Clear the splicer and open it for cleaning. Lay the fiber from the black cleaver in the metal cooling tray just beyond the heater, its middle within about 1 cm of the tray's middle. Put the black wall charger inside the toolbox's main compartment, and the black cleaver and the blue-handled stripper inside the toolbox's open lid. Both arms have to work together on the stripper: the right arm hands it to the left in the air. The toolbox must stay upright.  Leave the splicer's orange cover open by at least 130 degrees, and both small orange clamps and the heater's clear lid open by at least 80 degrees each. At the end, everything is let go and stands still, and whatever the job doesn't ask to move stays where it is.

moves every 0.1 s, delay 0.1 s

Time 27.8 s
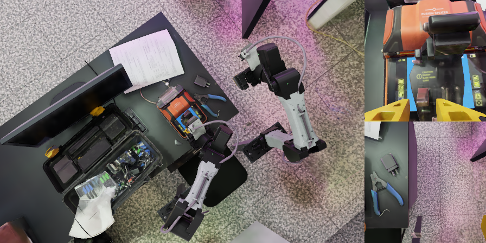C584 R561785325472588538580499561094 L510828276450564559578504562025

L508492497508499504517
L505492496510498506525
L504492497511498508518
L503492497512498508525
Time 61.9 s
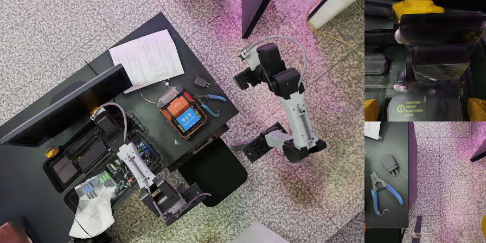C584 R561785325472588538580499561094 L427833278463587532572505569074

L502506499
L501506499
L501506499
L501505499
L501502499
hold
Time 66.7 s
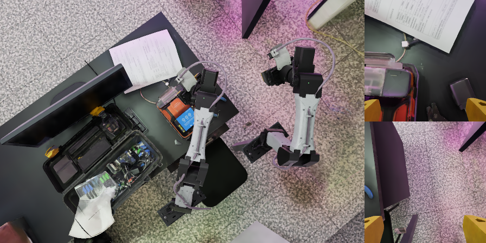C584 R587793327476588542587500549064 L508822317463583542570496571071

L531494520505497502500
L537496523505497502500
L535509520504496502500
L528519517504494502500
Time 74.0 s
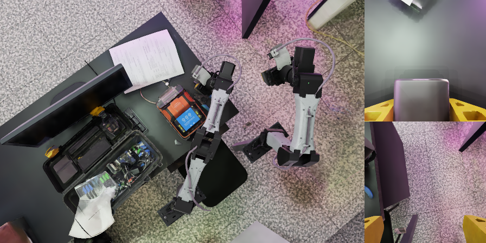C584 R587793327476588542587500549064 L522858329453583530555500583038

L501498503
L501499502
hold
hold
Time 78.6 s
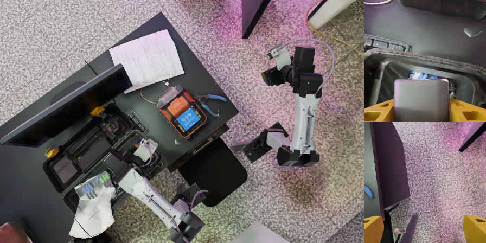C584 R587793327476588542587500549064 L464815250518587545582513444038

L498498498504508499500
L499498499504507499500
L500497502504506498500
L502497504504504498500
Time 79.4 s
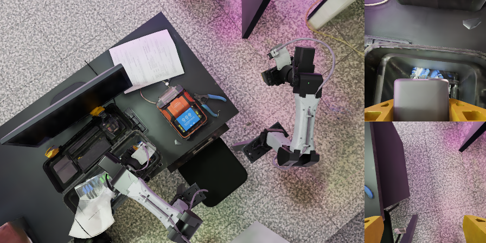C584 R587793327476588542587500549064 L463814249520587545577515438038

L502499502502501498500
hold
hold
hold
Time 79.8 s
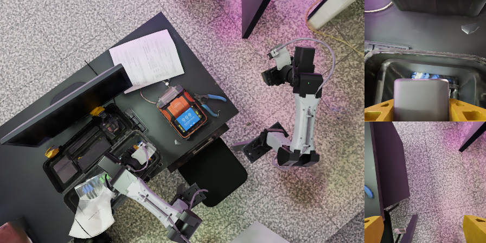C584 R587793327476588542587500549064 L463814249522585547577515437038

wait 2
L501509499499500499500
L502517498497501497500
L504532497495503495500
L504544496494504493500
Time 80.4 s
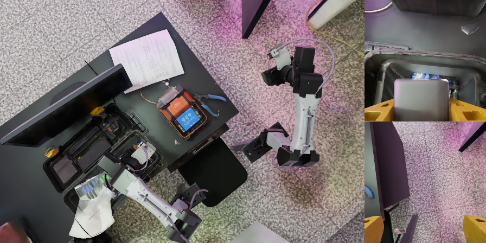C584 R587793327476588542587500549064 L463815250523585547576514437038

L506551495493504493500
L506550495493504493500
L506535495494503495500
L506531495495503496500
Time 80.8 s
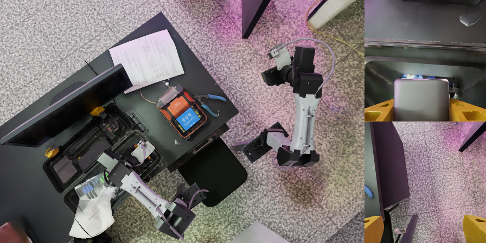C584 R587793327476588542587500549064 L463829250530586541575506434038

L505530496496504497500
L507526495496503497500
L508523494496503497500
L507519495497502499500
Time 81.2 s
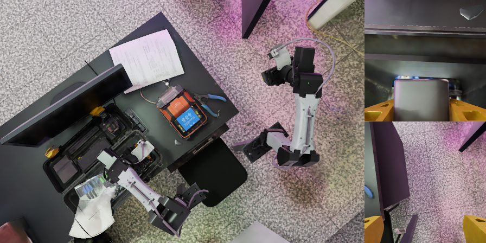C584 R587793327476588542587500549064 L462835250533586539574503432038

L506521495496502498500
L507523495496502498500
L507523495496502498500
L509521494496502498500
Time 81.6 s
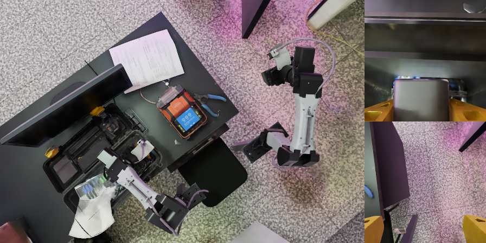C584 R587793327476588542587500549064 L461838251533586539573503432038

L509518493496502498500
L509518494496502498500
L508518494496502498500
L509518494496502498500
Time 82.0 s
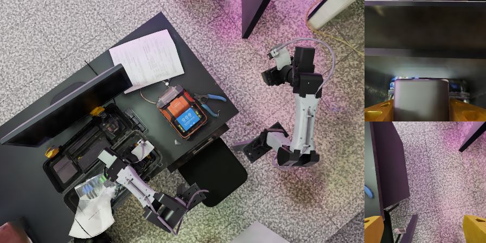C584 R587793327476588542587500549064 L461841251533586539573503431038

L509517493496502498500
L509516493496502498500
L509514494496502498500
L509513494496502498500
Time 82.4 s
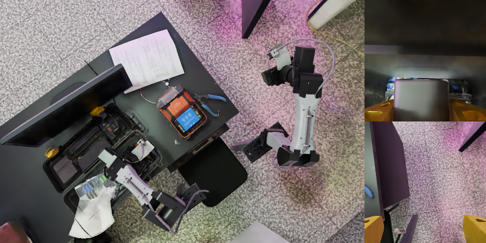C584 R587793327476588542587500549064 L461843251534586538572502431038

L509511494496501498500
L508511494496501499500
L508510494496501499500
L508510494496501499500
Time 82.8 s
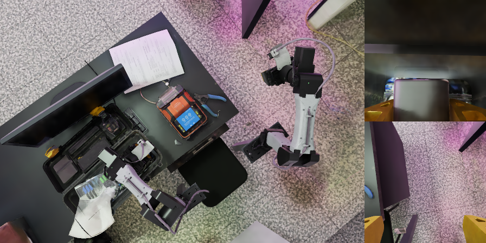C584 R587793327476588542587500549064 L462844250535586538572501431038

L507508494497501499500
L504506496
L503504497498501500514
L503504497498501500510
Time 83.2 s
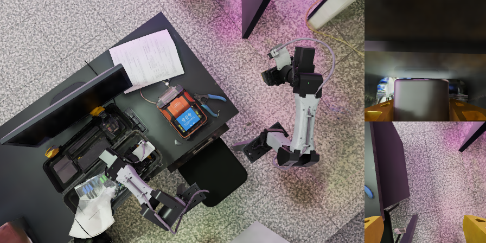C584 R587793327476588542587500549064 L463846249535586536572499431040

L502502499499500500505
hold
hold
hold
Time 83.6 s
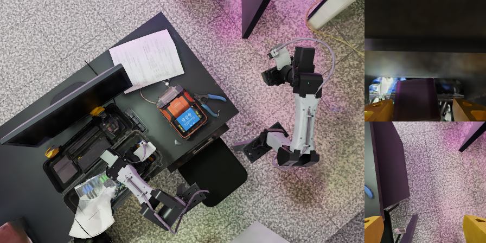C584 R587793327476588542587500549064 L463847249536587534572498430048

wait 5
R492506497497499499495 L498496502
R485513494495497497495 L497493503502500501500
R475521491492495494494 L497490503
R470526489491495493500 L496488504503500502500
R469528490491496492500 L495485505503500503500
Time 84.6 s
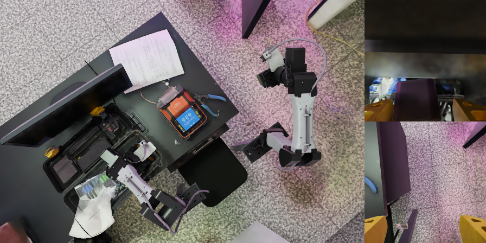C584 R580797325477590536584500555057 L463847249536587534572498431048

R481522494493499493500 L494485505503500503500
R482523495492500493500 L493481505504499504500
R477526494491499492500 L493478506504499504500
R470530492490496491500 L492476506505499505500
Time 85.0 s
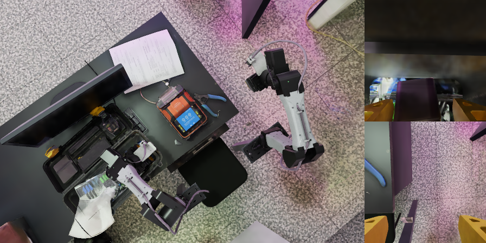C584 R572803322481594528580498560057 L464846248535587534572498431048

R479523495492499492500 L492479506505499505500
R480523495493499492494 L492477507505499505489
R476524494493498492494 L491473507506498505489
R469529492491496491500 L490469508507498506495
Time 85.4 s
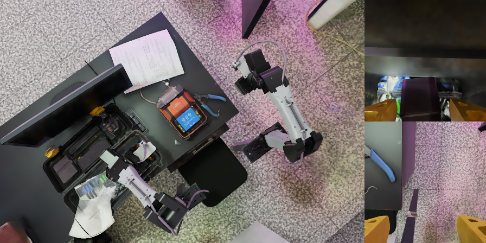C584 R563810319487597519575497566053 L463842249533587536572501431040

R479524495493498492500 L491473507506498506500
R479523495493498492500 L492469506506497506500
R475524494493497492500 L493463505506497506500
R468528492492495491500 L492457505507496507500
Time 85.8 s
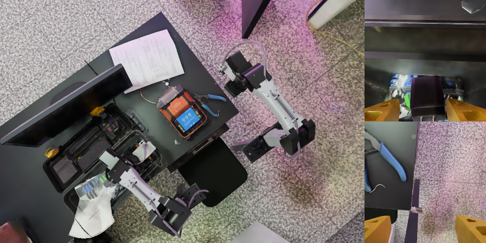C584 R554818317494599510571497570051 L462836250530587539573505432038

R476519496495497493500 L492464505507497506500
R477518499496497494494 L494463505507495505500
R475521500496496494494 L497460505508492505500
R472528498494494493500 L497453506509490506500
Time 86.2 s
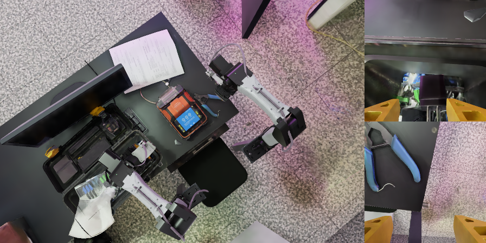C584 R547827313503600501566498575047 L462828250525587543575511435038

R479522498495496494500 L497460505508492505500
R484520501497496496500 L498467505507491502500
R487518503498496497500 L501473504506491500500
R488520502497496497500 L502472503506490500500
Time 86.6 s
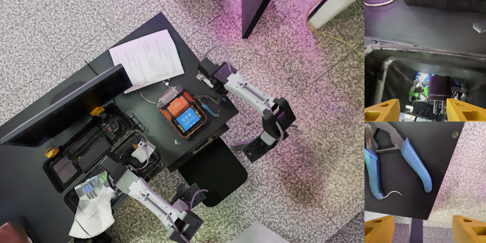C584 R542835312510599494562499578046 L462819251518585550580517442038

R490520501497496496500 L503473503506491501500
R491517501497495497500 L502475504506493501500
R492513500498495498500 L501479504505494501500
R492511501498496498500 L501481503504495501500
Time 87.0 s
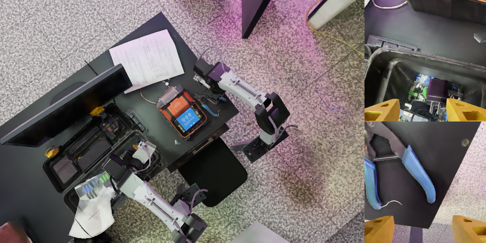C584 R541841312513599491560499580046 L463815251514583554585518450038

R492510501499496499500 L501481503504495501500
R492511501499496499500 L502480502504495502500
R492511501499496499500 L502480501504495502500
R494511500498497498500 L502481501504495502500
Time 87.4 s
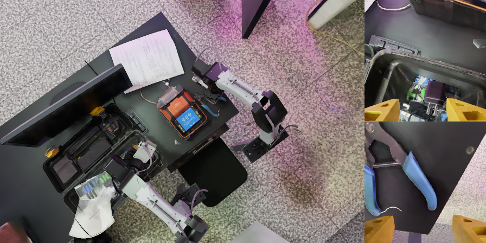C584 R540844312514599490559500581046 L464813251513582555587517454038

R495509500498497498500 L500484501503497502500
R495506500 L499487501503498502500
R494503501 L498488501502499502500
R494503501 L498489501502499502500
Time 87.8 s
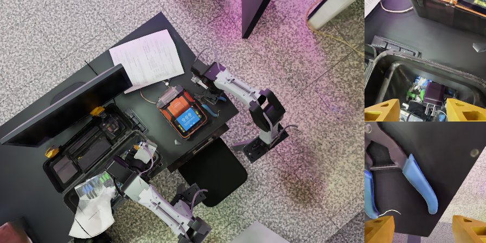C584 R540845312516598489558500582046 L465811251512582556589517457038

R494503501 L498488501502499502500
R494503501 L498488501502500502500
R495502501 L498490501502500502500
R496500501 L499493501
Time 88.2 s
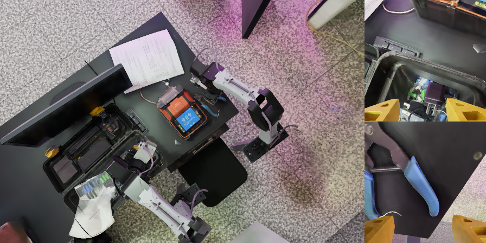C584 R539846312516598488557500582046 L465810251511581557589518457038

R498499501 L499496500
L499498500
hold
hold
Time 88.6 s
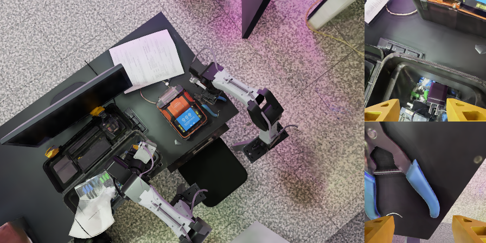C584 R538846312516598489556500583046 L465809252510581558588519458038

hold
R500507500
R500514500
R501520499
R506524495498501498500
R510523491497501497500
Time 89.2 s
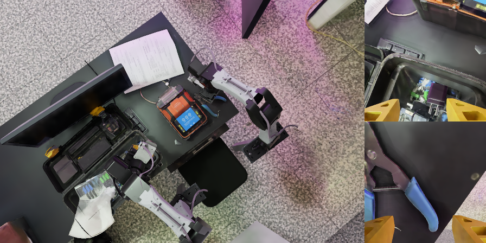C584 R536849314513599492556500583046 L465809252510581558588519458038

R511521490497501497500
R510518490497501497500
R510518491497501497500
R510517490497501497500
